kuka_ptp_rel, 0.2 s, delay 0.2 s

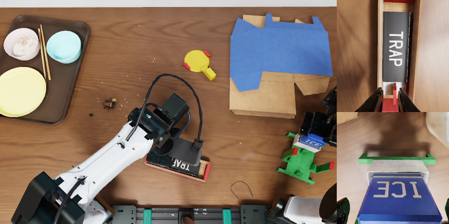R joints -27 88 61 -63 0 -6, 222 -371 104, -2 1 -100, -38 -92 0, 88. L joints -42 84 57 -57 14 65, 173 49 111, -8 -24 -97, -96 28 1, 13. Camera 18 52 908, 33 1 -94, 0 -100 -1

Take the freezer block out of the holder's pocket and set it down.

R: GRIP(87.9)
L: GRIP(13.1)
